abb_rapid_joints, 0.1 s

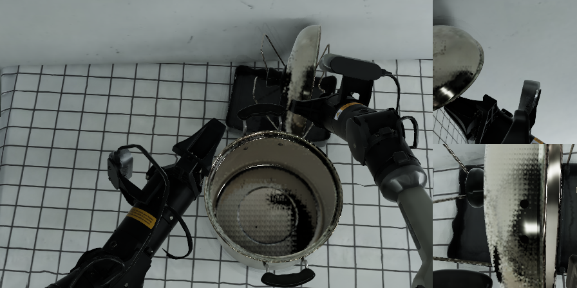R joints 14 102 -76 1 31 22, 462 -193 166, 58 13 -81, -10 -97 -23, 10. L joints -50 80 -51 -39 -28 -47, 336 -4 327, 83 -55 -6, -3 -16 99, 68. Camera 15 -9 1085, 38 0 -92, -1 -100 0
T_ROB_R: MoveAbsJ [13.8,102.2,-76.2,0.7,31.4,21.8], vmax, fine, tool0;
T_ROB_R: g_MoveTo 10.5;
T_ROB_L: MoveAbsJ [-50.2,80.3,-51.3,-38.7,-27.6,-47.0], vmax, fine, tool0;
T_ROB_L: g_MoveTo 68.1;

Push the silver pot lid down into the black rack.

T_ROB_R: MoveAbsJ [13.4,93.0,-74.9,0.8,38.8,21.5], vmax, fine, tool0;
T_ROB_R: g_MoveTo 36.1;
T_ROB_L: g_MoveTo 69.1;
